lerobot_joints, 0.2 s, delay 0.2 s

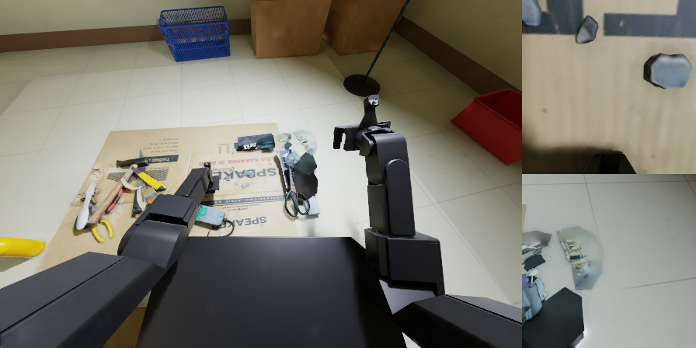R joints -10 9 -2 -106 -2 2 60, 599 -266 355, 82 -8 -56, 0 -99 14, 99. L joints 25 -8 -11 36 17 6 -57, 545 258 12, 5 1 -100, 12 -99 0, 9. Torso joints 329. Base. Camera 217 25 743, 50 0 -86, 0 -100 0
{"right_j1.pos": -9.7, "right_j2.pos": 9.5, "right_j3.pos": -1.6, "right_j4.pos": -105.6, "right_j5.pos": -2.1, "right_j6.pos": 2.3, "right_j7.pos": 59.8, "right_grip.pos": 99, "left_j1.pos": 24.8, "left_j2.pos": -8.0, "left_j3.pos": -11.0, "left_j4.pos": 35.7, "left_j5.pos": 16.9, "left_j6.pos": 6.0, "left_j7.pos": -56.8, "left_grip.pos": 9, "t1.pos": 329.0, "forward.pos": 0.0, "left.pos": 0.0, "turn_left.pos": 0.0}

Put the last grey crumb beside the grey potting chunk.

{"right_j1.pos": -9.7, "right_j2.pos": 9.5, "right_j3.pos": -1.6, "right_j4.pos": -105.6, "right_j5.pos": -2.1, "right_j6.pos": 2.3, "right_j7.pos": 59.8, "right_grip.pos": 99, "left_j1.pos": 24.4, "left_j2.pos": -8.0, "left_j3.pos": -11.0, "left_j4.pos": 39.0, "left_j5.pos": 16.6, "left_j6.pos": 7.6, "left_j7.pos": -59.7, "left_grip.pos": 5, "t1.pos": 329.0, "forward.pos": 0.0, "left.pos": 0.0, "turn_left.pos": 0.0}
